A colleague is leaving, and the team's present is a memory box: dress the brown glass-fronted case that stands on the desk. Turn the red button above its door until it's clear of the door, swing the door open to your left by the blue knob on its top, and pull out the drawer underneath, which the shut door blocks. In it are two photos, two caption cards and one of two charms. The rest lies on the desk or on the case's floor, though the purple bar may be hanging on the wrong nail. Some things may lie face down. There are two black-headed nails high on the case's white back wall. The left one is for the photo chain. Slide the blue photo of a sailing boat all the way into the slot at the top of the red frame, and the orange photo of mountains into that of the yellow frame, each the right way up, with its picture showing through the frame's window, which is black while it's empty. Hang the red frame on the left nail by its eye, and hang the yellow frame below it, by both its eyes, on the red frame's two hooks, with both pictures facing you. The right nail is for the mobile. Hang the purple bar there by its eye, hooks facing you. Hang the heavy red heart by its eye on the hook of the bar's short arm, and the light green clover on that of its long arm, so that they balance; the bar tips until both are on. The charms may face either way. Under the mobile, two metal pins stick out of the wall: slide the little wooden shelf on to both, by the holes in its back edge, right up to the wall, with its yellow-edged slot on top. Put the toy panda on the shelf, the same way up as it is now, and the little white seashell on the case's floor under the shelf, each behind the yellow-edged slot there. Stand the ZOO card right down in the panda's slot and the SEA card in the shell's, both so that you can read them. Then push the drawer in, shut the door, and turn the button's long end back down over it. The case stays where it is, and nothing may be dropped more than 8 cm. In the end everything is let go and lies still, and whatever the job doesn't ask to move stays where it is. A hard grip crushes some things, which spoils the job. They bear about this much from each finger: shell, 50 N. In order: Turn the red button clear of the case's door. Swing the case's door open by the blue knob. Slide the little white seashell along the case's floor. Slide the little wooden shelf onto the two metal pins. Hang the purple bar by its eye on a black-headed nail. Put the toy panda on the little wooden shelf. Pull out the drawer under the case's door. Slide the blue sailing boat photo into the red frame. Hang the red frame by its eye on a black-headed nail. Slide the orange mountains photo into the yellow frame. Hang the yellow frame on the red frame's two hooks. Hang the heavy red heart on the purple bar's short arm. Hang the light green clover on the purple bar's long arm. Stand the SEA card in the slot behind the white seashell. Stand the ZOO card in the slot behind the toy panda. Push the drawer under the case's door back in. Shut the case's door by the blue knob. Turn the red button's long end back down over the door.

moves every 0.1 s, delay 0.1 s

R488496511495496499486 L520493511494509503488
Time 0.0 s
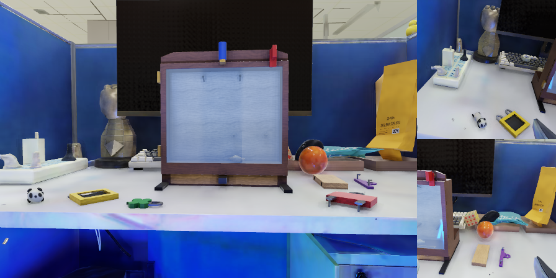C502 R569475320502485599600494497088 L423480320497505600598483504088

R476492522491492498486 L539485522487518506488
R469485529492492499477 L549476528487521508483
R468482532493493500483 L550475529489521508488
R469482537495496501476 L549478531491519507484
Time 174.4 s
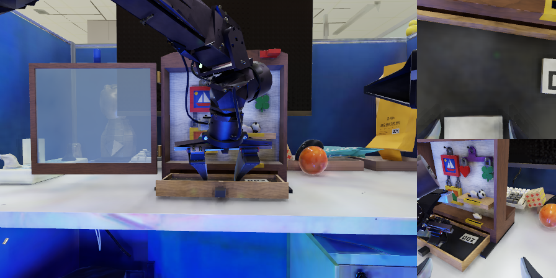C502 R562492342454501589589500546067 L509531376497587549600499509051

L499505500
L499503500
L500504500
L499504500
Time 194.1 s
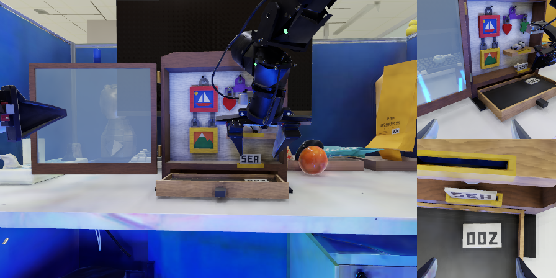C502 R527519381499581559600501500060 L449498344559494580581500441055

R501504499
R501505498
R501505498
R501505498
R501504498
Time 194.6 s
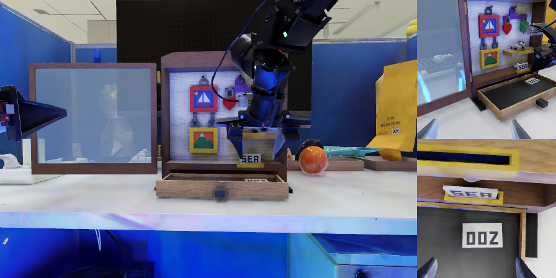C502 R527519381499581559600501500060 L449498344559494580581500441055

R501503499
R501502499
hold
hold
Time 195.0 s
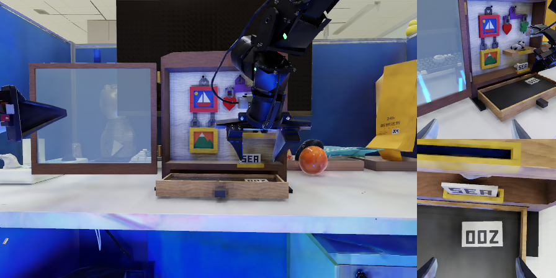C502 R527520380499581558600501500060 L449498344559494580581500441055

hold
R501509503
R501516505
R501518506
R500509506
R499506506
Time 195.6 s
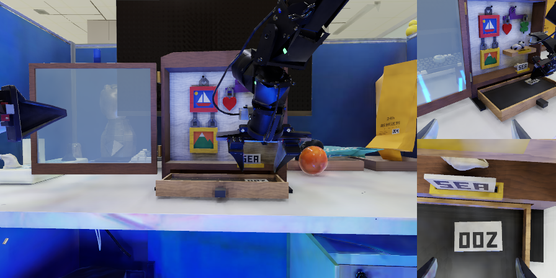C502 R528526382500582557600501499060 L449498344559494580581500441055

R499506506
R499507505
R499507504
R499504503
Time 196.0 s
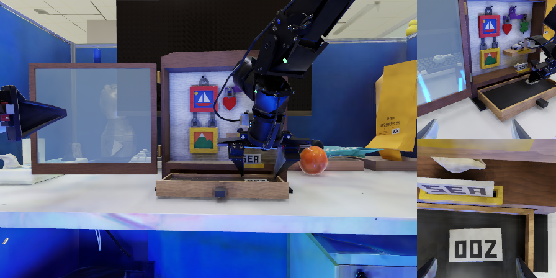C502 R528529383499582557600501499060 L449498344559494580581500441055

R499504503
R500505504
R500506503
R499503502
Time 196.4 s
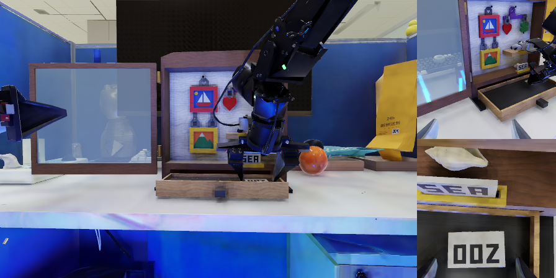C502 R528530384499582558600502499060 L449498344559494580581500441055

R499502501
R500502501
R500502501
R499502500
R499502500
hold
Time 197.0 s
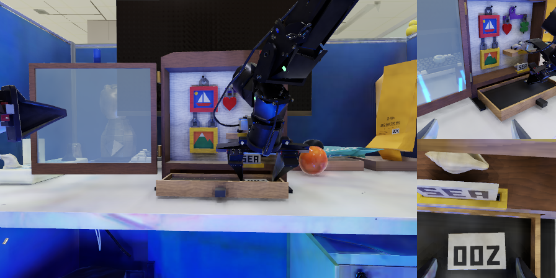C502 R528530384499581558600502499060 L449498344559494580581500441055

hold
hold
R500502499
R500502499
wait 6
R500501499499501500460
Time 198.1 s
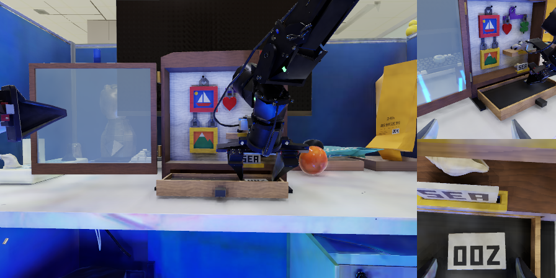C502 R528530384499581559600501500060 L449498344559494580581500441055

R500501499499501500460
R499501498499500500460
R499501498499500500460
R499501498499500500460
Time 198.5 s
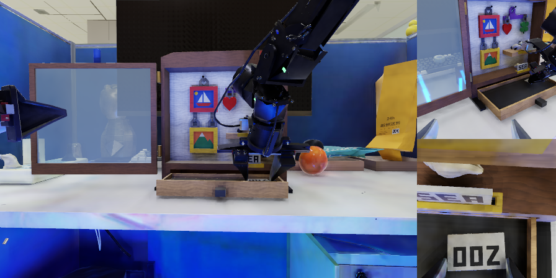C502 R529531385500581559600500499045 L449498344559494580581500441055

R499501498499500500460
R499501498
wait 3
R498487495
R498473492
R499465492501494496490
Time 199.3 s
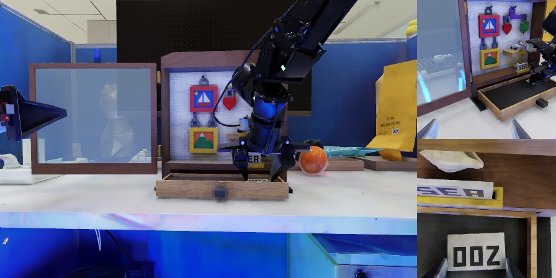C502 R527530381500584554600500500045 L449498344559494580581500441055

R501458501505489492490
R503462507507477483490
R504470507508466475490
R504474508508461470490
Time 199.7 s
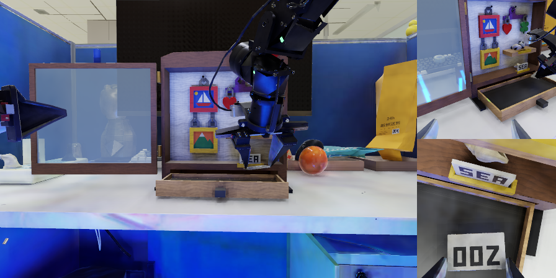C502 R527522378499585553595484527045 L449498344559494580581500441055

R505473510508460469490
R505471511508460468490
R504469512509460468490
R503469514509460468490
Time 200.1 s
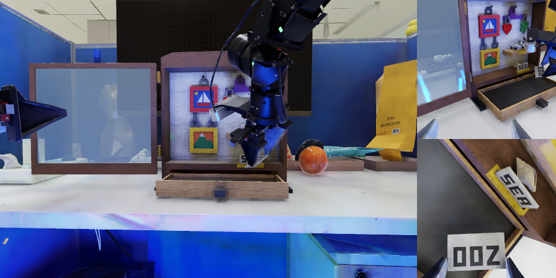C502 R528518378502584554556454569045 L449498344559494580581500441055

R503469515509460468490
R503468516509460468490
R503467517509460467490
R502466518509461467490
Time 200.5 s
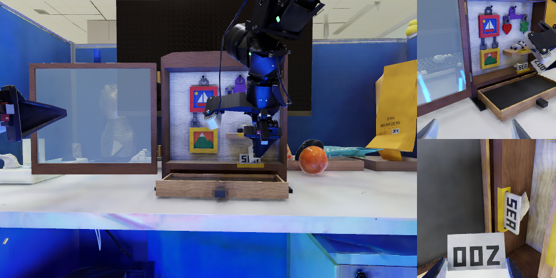C502 R527513380503582557493443582045 L449498344559494580581500441055

R502466519509462466490
R502467521509462465490
R502469521509462465490
R502470522509463464490
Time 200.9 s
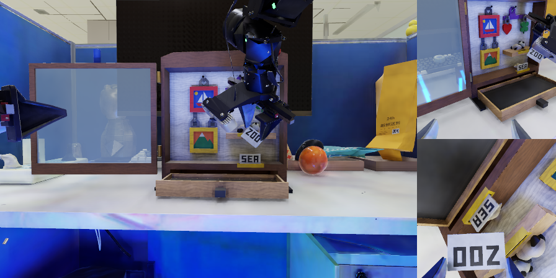C502 R526505385504578563434455560045 L449498344559494580581500441055

R502468524510464463490
R503466526511465462490
R504465527511466462490
R505475522509480476490
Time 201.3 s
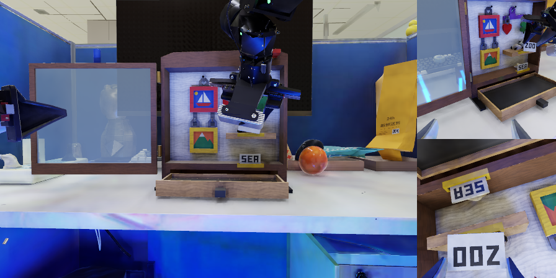C502 R525498391505572569402491516045 L449498344559494580581500441055

R506486515508493489490
R506491511507500496490
R507490510507502498490
R506487510507502499490
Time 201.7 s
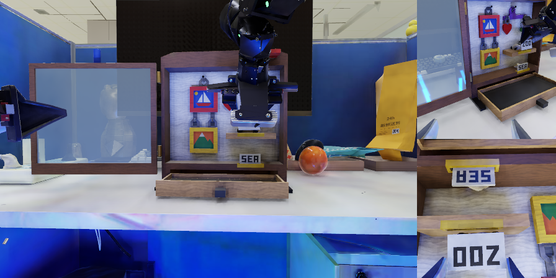C502 R525499393505571570400500508045 L449498344559494580581500441055

R506487510507502499490
R506486510507503499490
R506485509506503499490
R507484509506503500490
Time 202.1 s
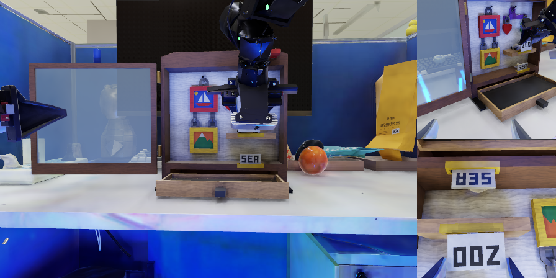C502 R525500393506571570400500508045 L449498344559494580581500441055

R506484508506503500490
R506484508506502500490
R504485507506502500490
R503488505504501500490
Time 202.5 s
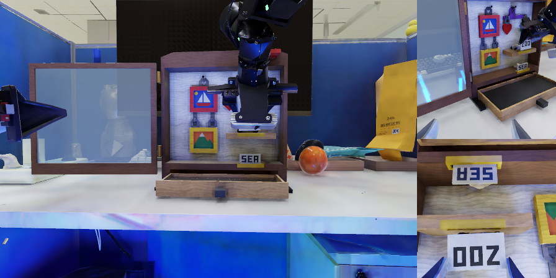C502 R526498394507569572400500509045 L449498344559494580581500441055

R502492503
R501496501
hold
hold
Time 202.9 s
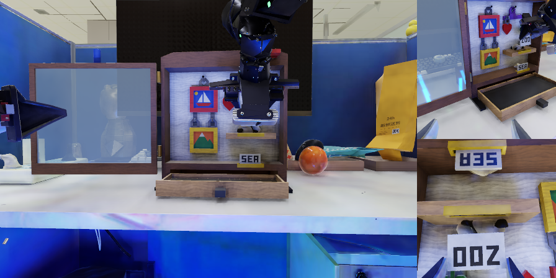C502 R527496395507567574400500510045 L449498344559494580581500441055

hold
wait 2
R500503500
R500506500
R500509500
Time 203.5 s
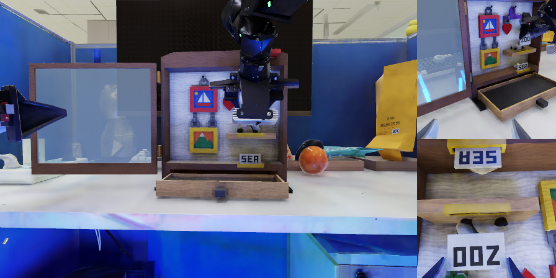C502 R527497395507567574400500510045 L449498344559494580581500441055

R500510501
R500508501
R500507500
R500506500
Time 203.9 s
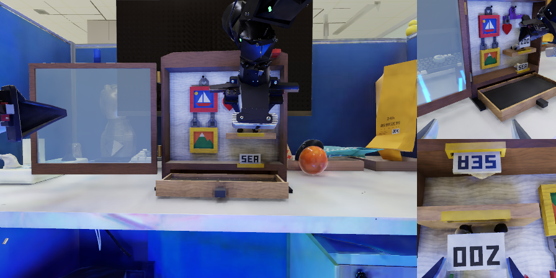C502 R527498395507567574400499510045 L449498344559494580581500441055

R500506500
R500505500
R500505500
R500505500
R500504500
R500502500
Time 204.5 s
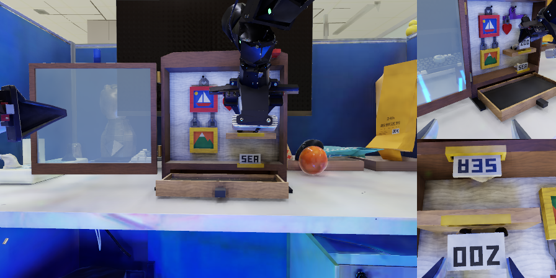C502 R527499395507567574400500510045 L449498344559494580581500441055

hold
hold
R500504500
R500507500
R500507500
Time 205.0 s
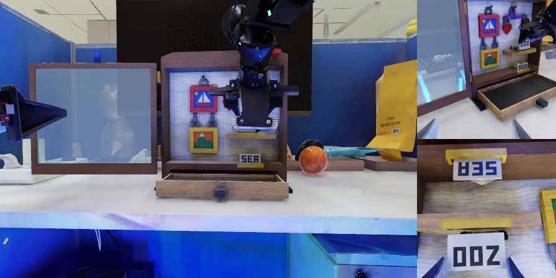C502 R527501395507567574400500510045 L449498344559494580581500441055

R500504501
R500504501
R500504502
R500504502
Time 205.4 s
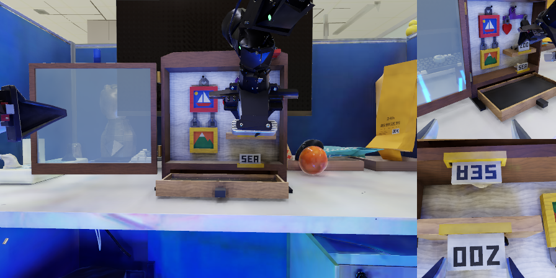C502 R527502396507567574400500510045 L449498344559494580581500441055

R499503501501500500490
R498501500503499500490
R498502500506499500490
R498503500507499500490
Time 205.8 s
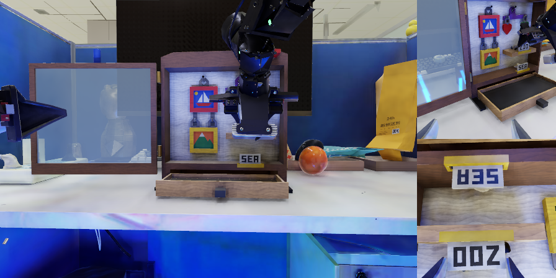C502 R527502396508564576401500510045 L449498344559494580581500441055

R498502500506499500490
R498502499504499500490
R497502499
R497502499
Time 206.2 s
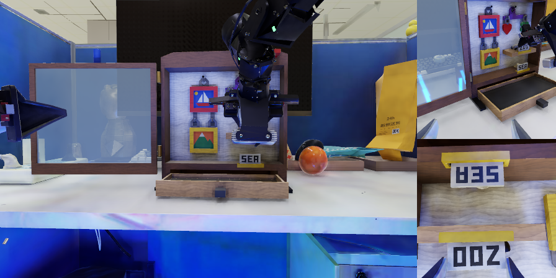C502 R527502396509559580401500511045 L449498344559494580581500441055

R498502500
R498502500
R498502499
R498502500
R498502500
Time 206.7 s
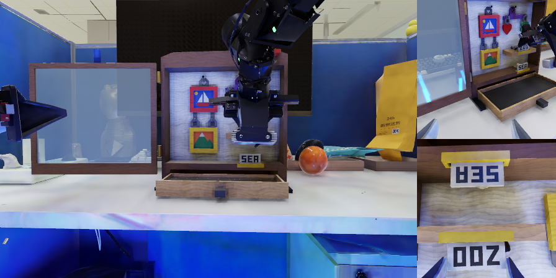C502 R527502396509558581401500511045 L449498344559494580581500441055

R497502499
R497502499500499501520 L501492521496499500500
R498502500500499500520 L501484542491499500500
R500501500499499500517 L500478550487497501492
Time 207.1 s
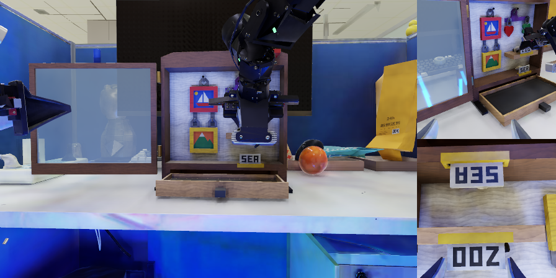C502 R526504396507559580400500509061 L450493352559496580580499441055

R502497501 L498478548484495501492
R500491492 L497472543484493502491
R499485483 L496468539484491502494
R499477472501503502500 L493463535484488504492
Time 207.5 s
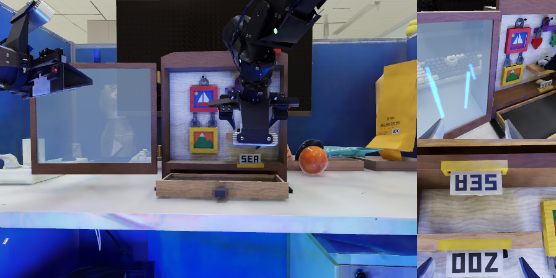C502 R526502393507560580400501508064 L449480371552511585585491449043

R497473466502505504500 L490462531484486505494
R495488471503516518496 L487463526484484507500
R493503479504526532500 L484467522484482509500
R493513483505532541493 L480474519484480512500
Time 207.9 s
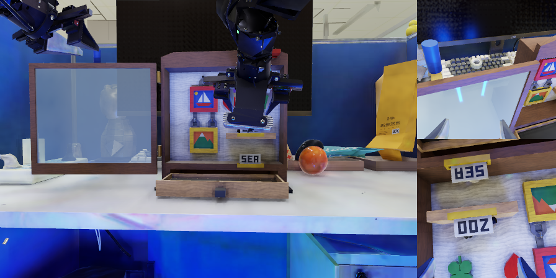C502 R523498382508560580405481523061 L445462383533529590594491468038

R492511484507534544495 L477478516485478514500
R491508485508534545493 L485494513490486509500
R491509485508534546495 L494507511495494504500
R491511485508533546493 L499509510497499501500
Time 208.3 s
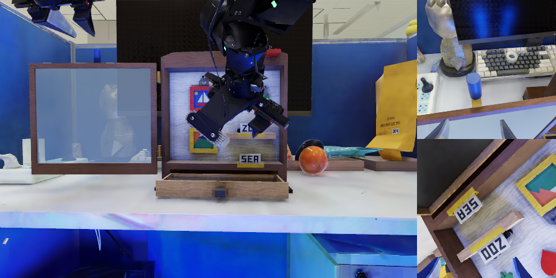C502 R519505375509558581444436553052 L440458389513543589599499486038

R491512486508533546495 L500502508
R491512486508533547493 L500497505
R491515486508533547495 L500497504
R492518486507532547494 L499496503
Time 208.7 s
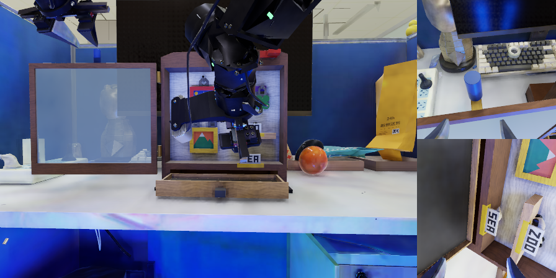C502 R515511369509556582509417556044 L441460391512545589599499486038

R492519486507531547500 L499496501
R492519486507531548500 L499495500
R492520486506531548500 L500495501
R492521486506532548500 L500495501
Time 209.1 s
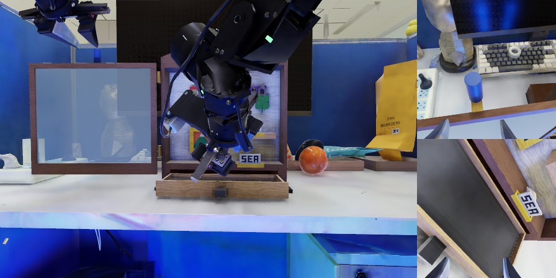C502 R511520363507556583570438535040 L440460392512545589599499487038

R493521486506532547500 L500497500
R493522486505531547500
R494522486505531548500
R498512505504521531500
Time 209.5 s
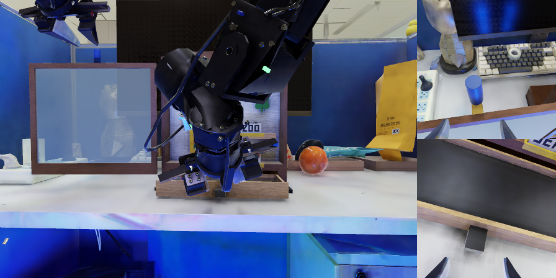C502 R507530357506556583599488500040 L440459392512544589599499487038

R503502524503510514500
R505496536502504505500
R503497536
R502499536
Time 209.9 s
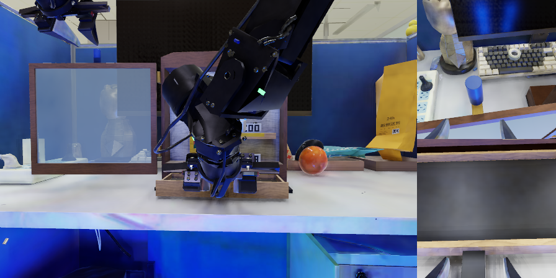C502 R509531368508555583600501490040 L440459392512544589599499486038

R502499539
R503499540
R503498540
R503498538
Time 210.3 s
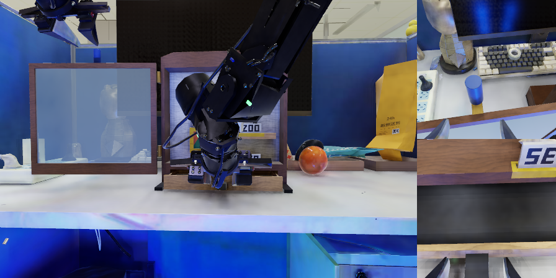C502 R510531383507555583600501491040 L440459392512544589599499486038

R503498536
R502499526
R501499517
R501499508
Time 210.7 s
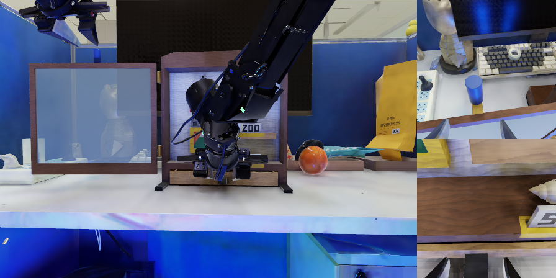C502 R511531394507555583600501491040 L440459392512544589599499486038

R501499503
R500499502
R499499501
R499498501
R500499502
R500499502
R499499501
R499498501
R500498501
R499489488502500501500 L501506514
R497480474 L503512528
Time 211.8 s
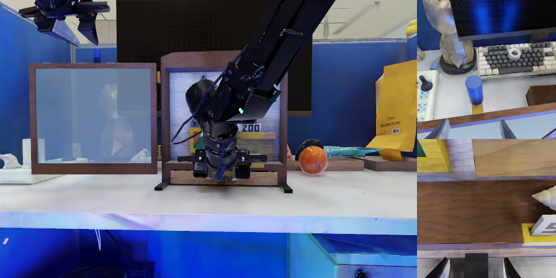C502 R511531393507555583600500491040 L441459393512543589599499487038

R508463480505506511500 L504515531
R520453491509512521500 L503514526
R533450499511516528500 L501504514
R534450499512516531500 L500501506
